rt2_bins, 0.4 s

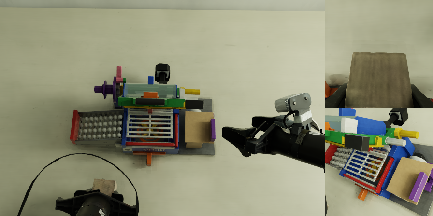R 251 -186 222, 48 67 -57, 44 -74 -50, 99. L 133 107 83, 50 -3 -87, 8 100 1, 49. Camera 3 2 849, 42 -3 -91, 0 -100 4

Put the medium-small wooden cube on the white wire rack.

0 128 128 128 128 128 128 0 128 128 128 128 128 128 236
